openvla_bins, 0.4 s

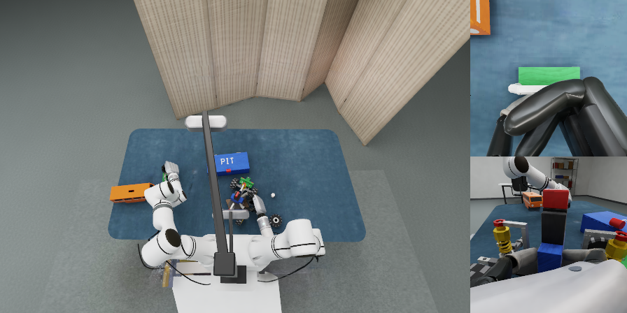R 34 247 1238, -95 -16 27, 27 -85 45, 31, tips -1 94 125, -16 121 152, -14 79 81, -30 80 71, -46 83 61. L -411 118 1391, -33 48 82, -9 -88 47, 25, tips 0 91 122, 21 116 147, 18 80 81, 34 81 71, 54 79 71. Camera 1288, -1 -48 -88

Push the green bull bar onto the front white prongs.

128 128 128 128 128 128 0 128 128 128 128 128 128 128 128 128 128 128 128 128 128 128 136 127 107 128 134 141 0 128 128 128 128 128 128 128 128 128 128 128 128 128 128 128
